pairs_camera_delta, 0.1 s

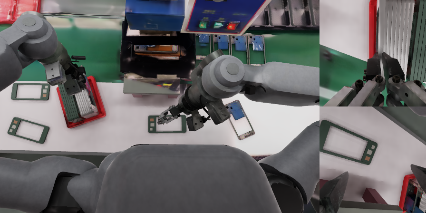R 30 39 711, -39 35 85, -76 40 -51, 87. L -283 -70 762, 5 33 94, -94 33 -6, 7. Camera 880, 0 -18 -98

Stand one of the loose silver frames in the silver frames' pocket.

R: position x=-22 y=+20 z=+30 rotation rx=+6.1 ry=+1.5 rz=-13.5 grip=+1 | L: position x=+1 y=+8 z=+27 rotation rx=-0.9 ry=-1.5 rz=+0.7 grip=-7
